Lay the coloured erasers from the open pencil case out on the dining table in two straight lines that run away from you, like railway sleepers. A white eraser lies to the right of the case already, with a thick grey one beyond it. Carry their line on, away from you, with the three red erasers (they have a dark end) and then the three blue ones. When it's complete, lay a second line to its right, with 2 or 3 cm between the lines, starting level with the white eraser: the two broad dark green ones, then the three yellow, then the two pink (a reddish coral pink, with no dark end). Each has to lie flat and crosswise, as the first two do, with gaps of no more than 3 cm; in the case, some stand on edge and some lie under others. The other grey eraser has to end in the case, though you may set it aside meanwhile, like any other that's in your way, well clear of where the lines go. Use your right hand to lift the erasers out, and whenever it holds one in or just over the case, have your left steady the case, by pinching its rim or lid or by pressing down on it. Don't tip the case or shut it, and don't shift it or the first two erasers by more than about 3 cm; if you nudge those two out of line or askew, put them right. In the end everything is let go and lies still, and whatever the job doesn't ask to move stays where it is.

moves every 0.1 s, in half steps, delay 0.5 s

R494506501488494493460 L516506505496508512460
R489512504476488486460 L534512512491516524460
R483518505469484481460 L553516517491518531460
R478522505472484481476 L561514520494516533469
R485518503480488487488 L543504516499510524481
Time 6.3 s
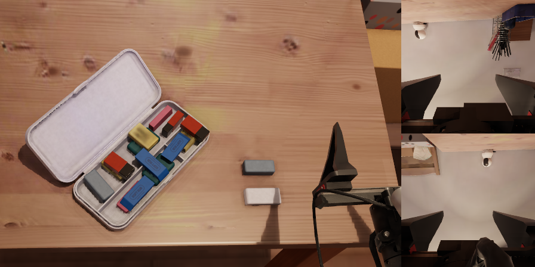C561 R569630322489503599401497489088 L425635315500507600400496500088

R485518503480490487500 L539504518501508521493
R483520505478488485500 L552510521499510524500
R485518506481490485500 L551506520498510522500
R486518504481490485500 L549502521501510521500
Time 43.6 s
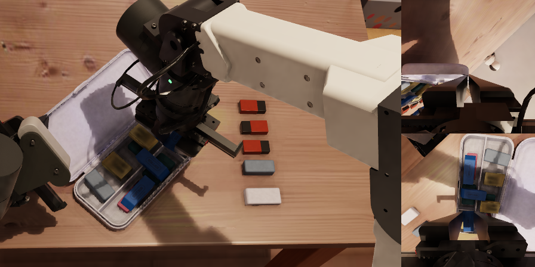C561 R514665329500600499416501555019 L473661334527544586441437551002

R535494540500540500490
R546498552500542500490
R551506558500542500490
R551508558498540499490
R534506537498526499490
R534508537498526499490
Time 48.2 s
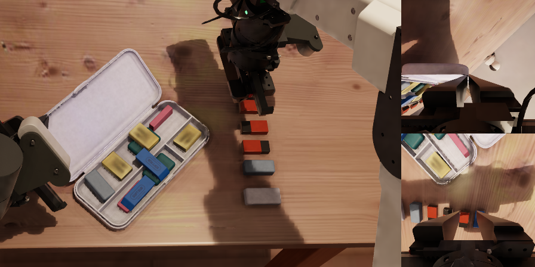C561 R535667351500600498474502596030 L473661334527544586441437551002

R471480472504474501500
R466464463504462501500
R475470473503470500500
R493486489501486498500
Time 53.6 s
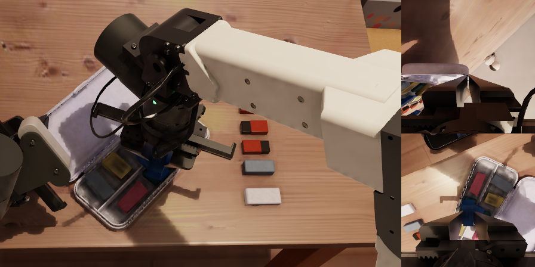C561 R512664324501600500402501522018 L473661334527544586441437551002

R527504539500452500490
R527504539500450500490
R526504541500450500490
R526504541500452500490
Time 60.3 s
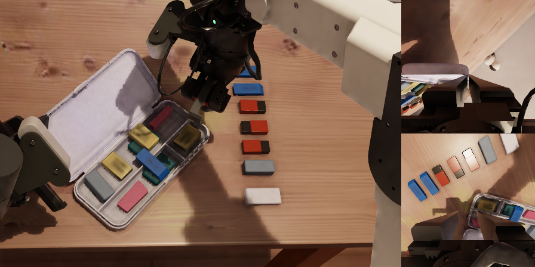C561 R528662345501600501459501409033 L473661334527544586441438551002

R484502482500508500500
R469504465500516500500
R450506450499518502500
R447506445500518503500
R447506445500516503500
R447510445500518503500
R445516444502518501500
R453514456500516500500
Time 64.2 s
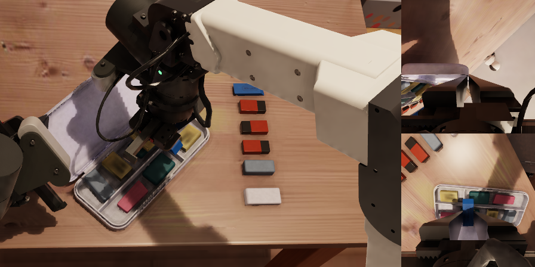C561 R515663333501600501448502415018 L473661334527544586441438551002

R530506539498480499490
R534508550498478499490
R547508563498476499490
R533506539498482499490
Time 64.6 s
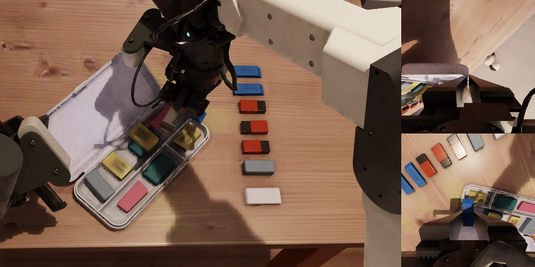C561 R523664345501600502460502408018 L473661334527544586441438551002

R530508536497482500490
R534510547497478500490
R546514562499476502490
R531510538497482500490
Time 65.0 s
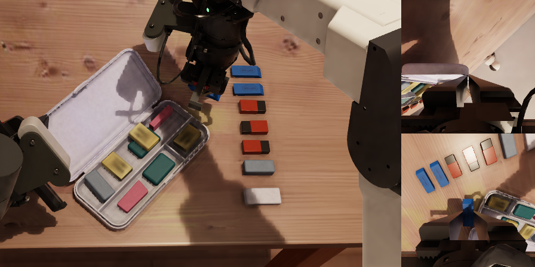C561 R530665356501600502471502404018 L473661334527544586441438551002

R527512534497480500490
R531516545497476500490
R537520547497478500490
R532526533497472500490
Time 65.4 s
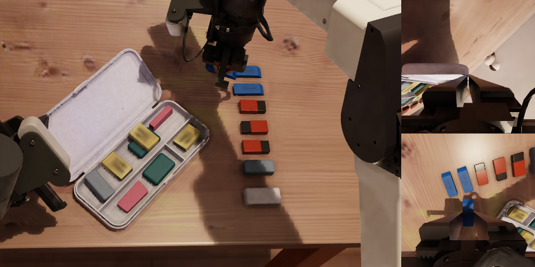C561 R536666365501600502481503402018 L473661334527544586441438551002

R521530525497466500490
R512532514497476500490
R506532505497488500490
R500524500
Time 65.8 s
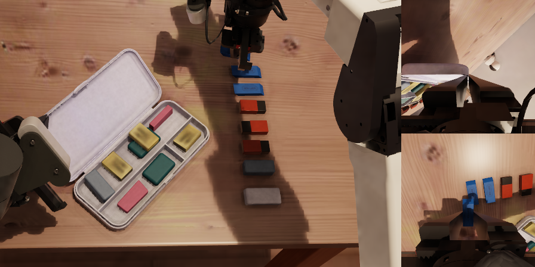C561 R543669375502600502495503400018 L473661334527544586441438551002

R500520500
R498512499499498502514
R498508499499498502508
R500496497499500502505
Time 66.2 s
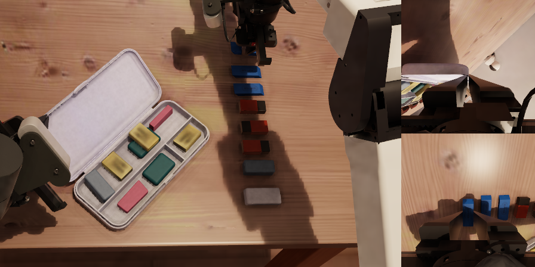C561 R545674377502600502507502400018 L473661334527544586441438551002

R500488497
R501468496
R501450496
R499462494
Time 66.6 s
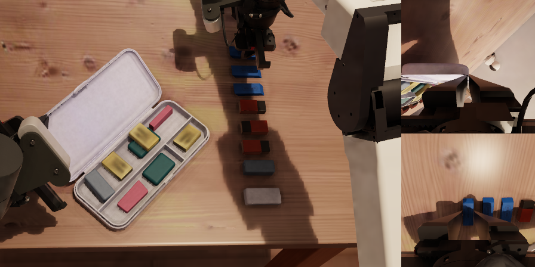C561 R545675377502600502507502400027 L473661334527544586441438551002

R499484494
R499500494
R501502496
R500504497
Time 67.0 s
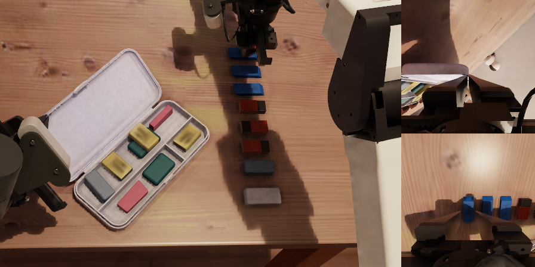C561 R545669378502600503507502400026 L473661334527544586441438551002

R500504497
R500502497
hold
hold
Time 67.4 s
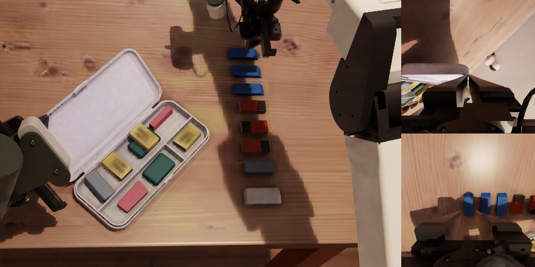C561 R545668377502600502507502400026 L473661334527544586441438551002

hold
hold
hold
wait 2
R490496477500510500526
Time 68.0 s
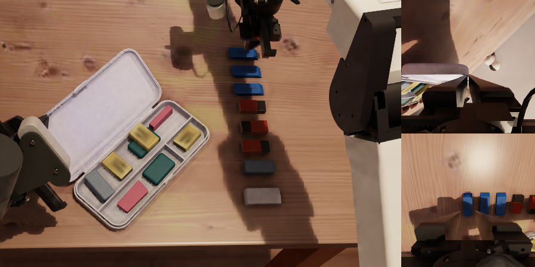C561 R545668377501600502507501400026 L473661334527544586441438551002

R482492455499524502526
R470486441503528502515
R466486437506528502500
R468492444504524501500
R470494448504524501500
R474496452504524501500
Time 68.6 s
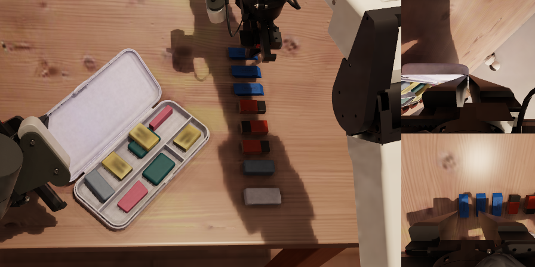C561 R544668372502600499502499400050 L473661334527544586441438551002

R477494459504522501500
R483494474504516501500
R483480466504526501500
R478464454504538501500
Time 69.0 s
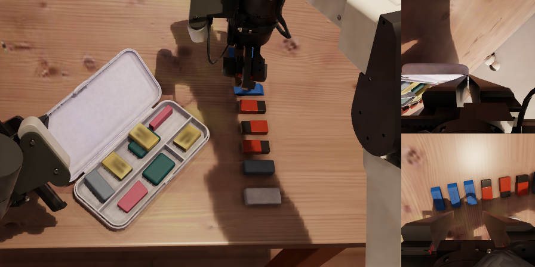C561 R539667359501600499487499401052 L473661334527544586441438551002

R482470468504530501500
R491486488503516500500
R503498500501506498500
hold
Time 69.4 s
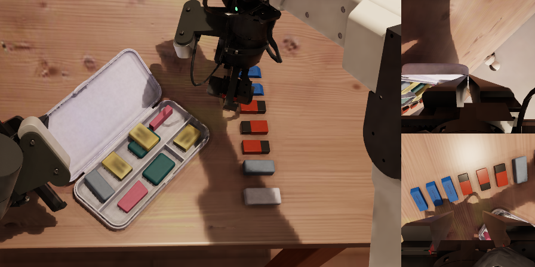C561 R535665350501600500472500404052 L473661334527544586441438551002

hold
R487500487503506500500
R474502472503512500500
R457502458503514500500
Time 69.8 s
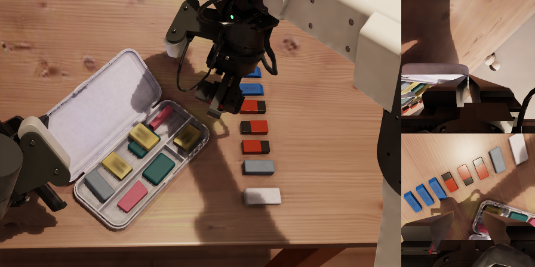C561 R533663347501600500463500407052 L473661334527544586441438551002

R449504452503514500500
R458504459503512500500
R458504459504512501500
R453506456504514501500
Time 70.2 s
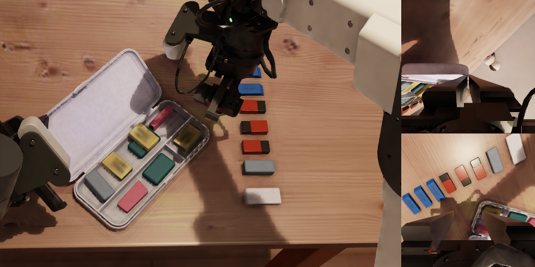C561 R530663343501600500459500409052 L473661334527544586441438551002

R452508454503512502500
R455514457502514501500
R455516457502518501500
R464518469503518502500
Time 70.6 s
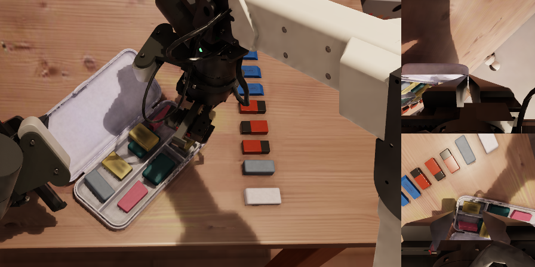C561 R523665335502600500454500411052 L473661334527544586441438551002

R478522483504518501500
R490522497503512500500
R494520501503506500500
R496520505
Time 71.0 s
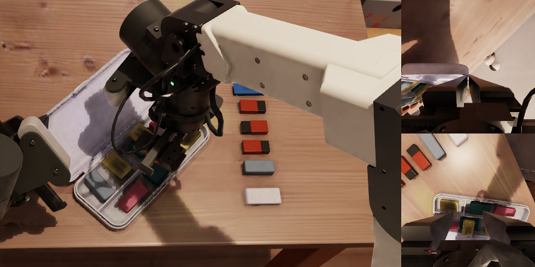C561 R515667326502600499447500415052 L473661334527544586441438551002

R499520504
R499518504
R499514504
R498510506503500500493
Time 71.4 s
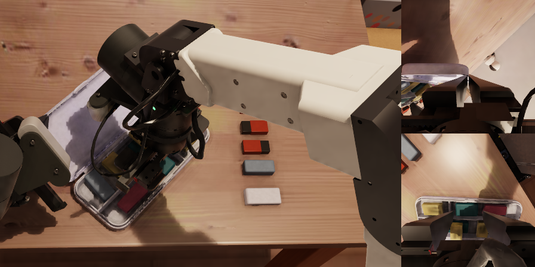C561 R512671323501600499441500420052 L473661334527544586441438551002

R498506506503500500493
R499500504503500500486
R499496504503500500489
R499496504503500500492
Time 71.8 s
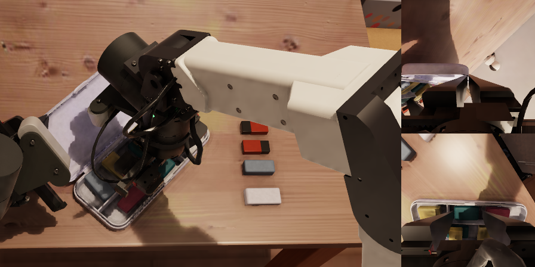C561 R512674323501600499440500420052 L473661334527544586441438551002

R498494503502500501492
R498486503502500501492
R499476504
R500458503
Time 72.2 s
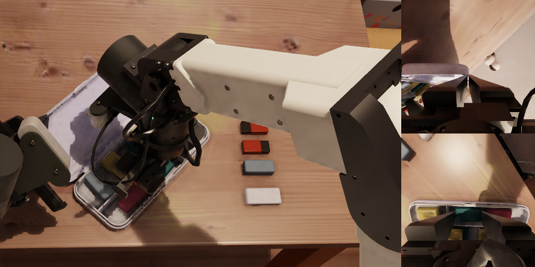C561 R512675323502600500440501420044 L473661334527544586441438551002

R500448503
R502464501
R500484500
R500496500
R499496502
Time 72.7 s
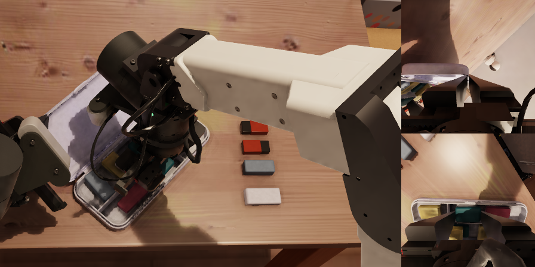C561 R512672323501600500440501420043 L473661334527544586441438551002

hold
hold
hold
R518492499503514500490
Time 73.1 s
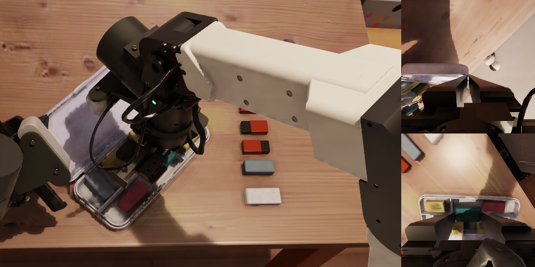C561 R512667323501600500440501420043 L473661334527544586441438551002

R537488499503528500490
R560492499502534501490
R572496499500534500490
R561498497500526500490
R559500496503524500490
R567502496503526500490
R565502498502524501490
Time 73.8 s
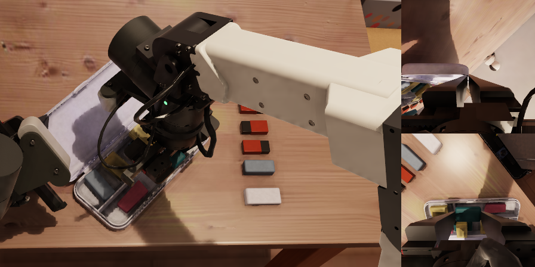C561 R518666322501600500431501428043 L473661334527544586441438551002

R567504499502524501490
R571504497502526501490
R567504496500524500490
R567506496500524500490
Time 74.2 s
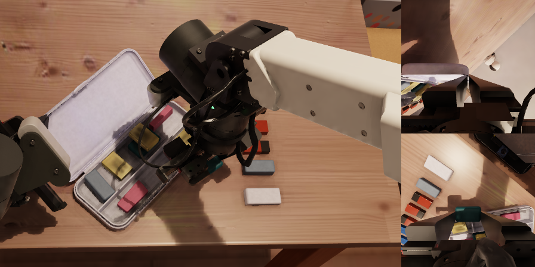C561 R530665321501600500419501441043 L473661334527544586441438551002

R571510495500526500490
R565508495503524500490
R564512497503526500490
R568516498503528500490
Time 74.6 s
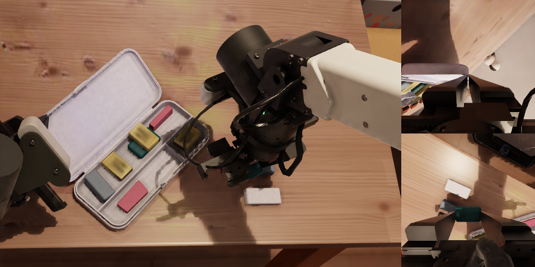C561 R545666320501600500410501457043 L473661334527544586441438551002

R552514498502522501490
R536518500502524501490
R527524501502530501490
R517528501500522500490
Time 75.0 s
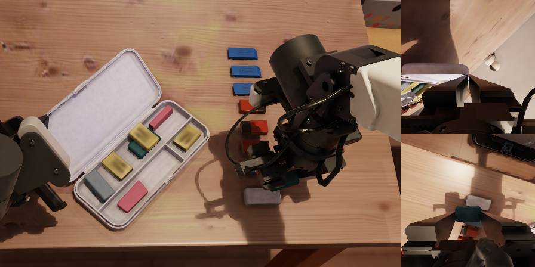C561 R556667319501600500404501471043 L473661334527544586441438551002

R506526502501510498490
R500522503
R500518503
R500508503502500501514
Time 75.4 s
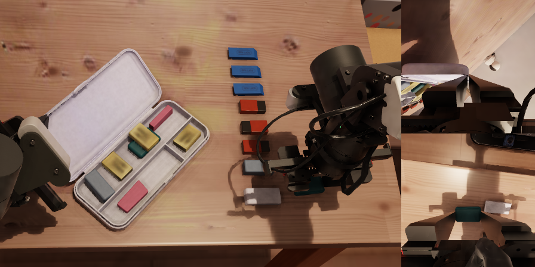C561 R564671318501600499401501488043 L473661334527544586441438551002

R502502501502500501511
R502492501500500500507
R503482500
R503464500
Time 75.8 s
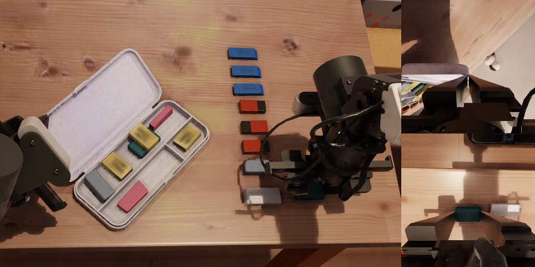C561 R565675318501600499400501492044 L473661334527544586441438551002

R502450497
R502466497
R502488494
R502500494
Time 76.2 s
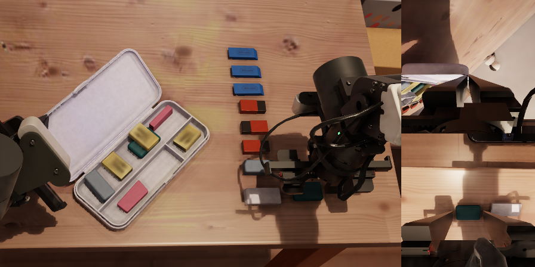C561 R565673319501600500400501493053 L473661334527544586441438551002

hold
hold
hold
R479494507500512500495
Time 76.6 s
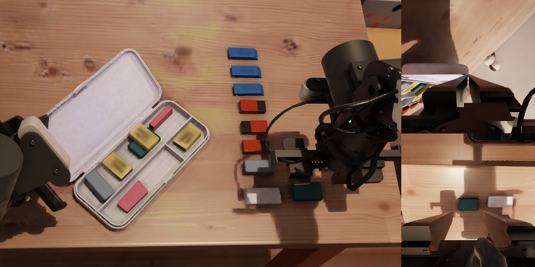C561 R565668319501600500400501493053 L473661334527544586441438551002

R459488513500526500495
R438490520502532501500
R431494522500534500500
R441496520500528500500
R445496518500528500500
R449498516498526499500
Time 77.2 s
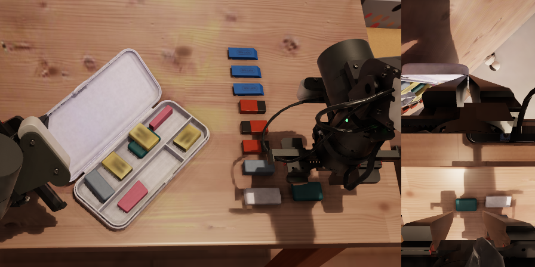C561 R561667320500600500400500498049 L473661334527544586441438551002

R455500515498524499500
R471500511500518497500
R466484511501528498500
R452468516501538498500
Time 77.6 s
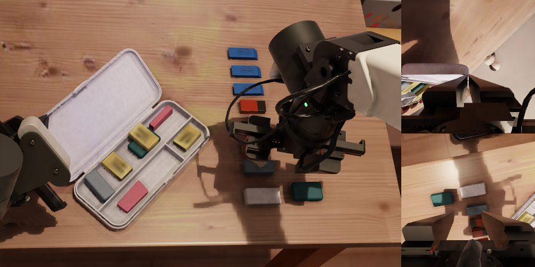C561 R548665324500600500401500517049 L473661334527544586441438551002

R469478511500528497500
R493494502498514496500
R507502498498506496500
R504502501
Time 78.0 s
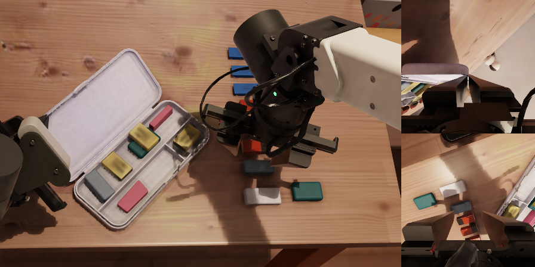C561 R539663327499600500405499531049 L473661334527544586441438551002

R503502502
R503500502
R503500502
hold
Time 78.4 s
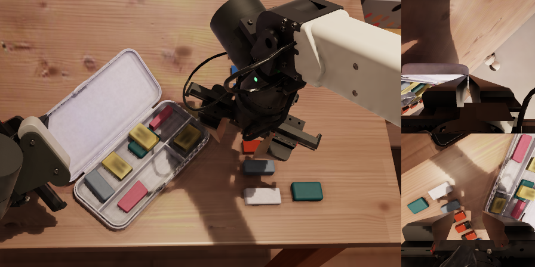C561 R536661328499600500408500540049 L473661334527544586441438551002

hold
hold
hold
R482500504500506500500
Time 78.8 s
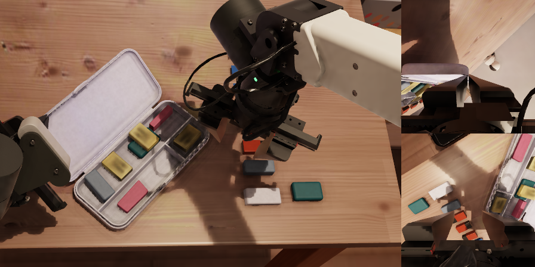C561 R537661328500600500408500540049 L473661334527544586441438551002

R464502507500512500500
R441504510499514502500
R430504511499516502500
R444502509499512502500
R445504508499512502500
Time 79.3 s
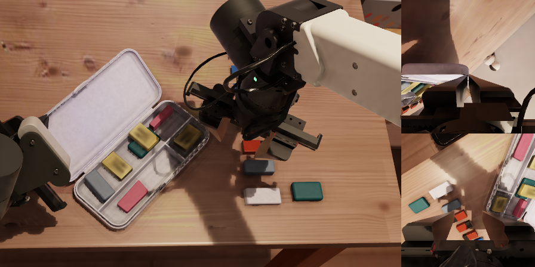C561 R535661329501600500409501542049 L473661334527544586441438551002

R436508510497514500500
R437508509498512499500
R438512507498514499500
R437516509498516499500
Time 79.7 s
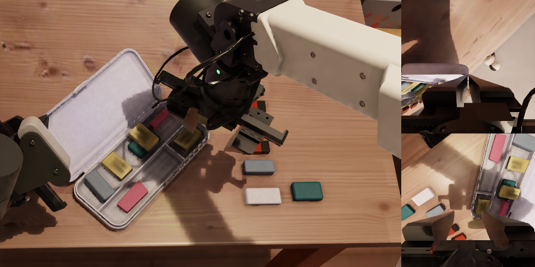C561 R523662331500600500413500549049 L473661334527544586441438551002

R451522507499518502500
R472524503497518500500
R488522503500512500500
R492522501
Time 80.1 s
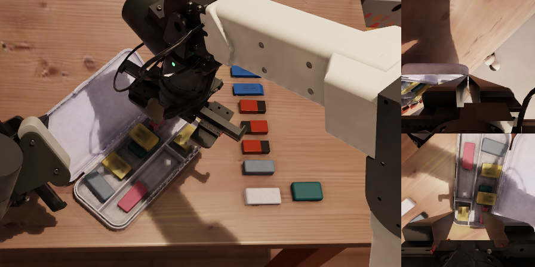C561 R510664334500600500417500555049 L473661334527544586441438551002

R496520499
R500522500
R500520500
R500518500
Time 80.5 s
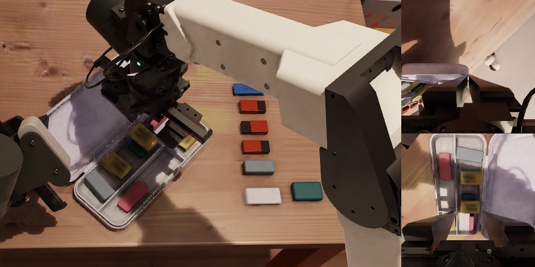C561 R505668335500600500422500562049 L473661334527544586441438551002

R500512500500500500479
R500506500500500500479
R500504500498500499488
R501502498498500499492
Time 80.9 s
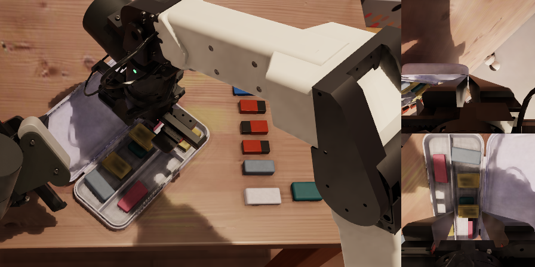C561 R505671335500600500422500562049 L473661334527544586441438551002

R501492498498500499492
R501482498500500500492
R501464498
R501450498
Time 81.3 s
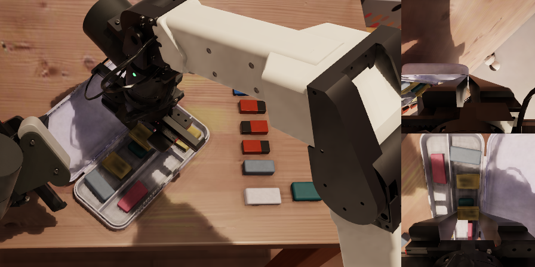C561 R505671335500600500422500562037 L473661334527544586441438551002

R501464498
R504486495
R504498495
hold
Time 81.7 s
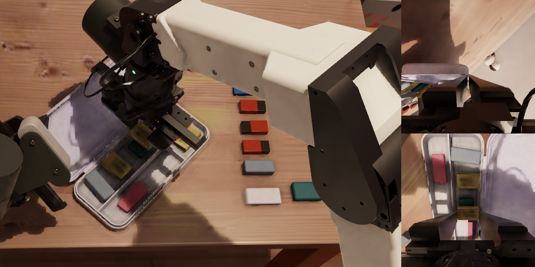C561 R505669335500600500422500562037 L473661334527544586441438551002

hold
R490492484
R480484471
R463494456
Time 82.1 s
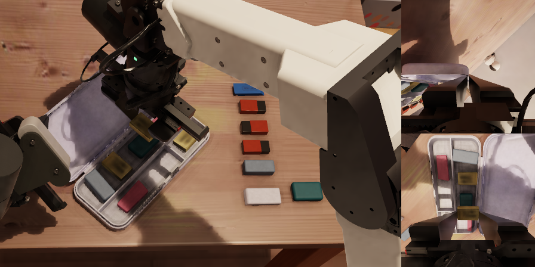C561 R505664335500600500422500563037 L473661334527544586441438551002

R457508448
R467514461
R480522480
R491532493499504502490
R492538497
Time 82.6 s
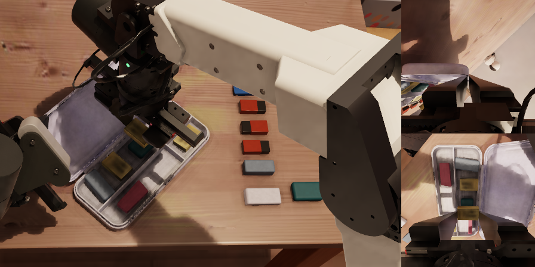C561 R501663330500600500421500562037 L473661334527544586441438551002

R493536499
R494526501
R496518499
R496510499500500503514
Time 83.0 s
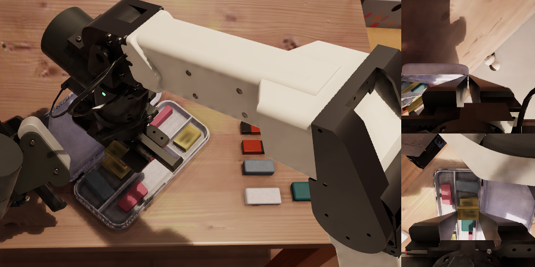C561 R497667324501600499422501563037 L473661334527544586441438551002

R498506499499500502510
R498494499500500500506
R497482500
R498464499
